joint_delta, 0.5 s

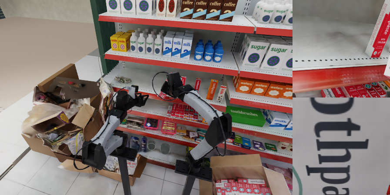R joints 46 72 79 -36 17 43, 302 10 345, 79 39 -47, 14 -86 -49, 40. L joints -4 26 29 -5 22 -15, 247 148 302, 90 -44 -3, -42 -87 26, 64. Camera -564 -102 914, 77 22 -60, 27 -96 0

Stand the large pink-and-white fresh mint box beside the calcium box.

R575534333814839220493 L572530550407458673499
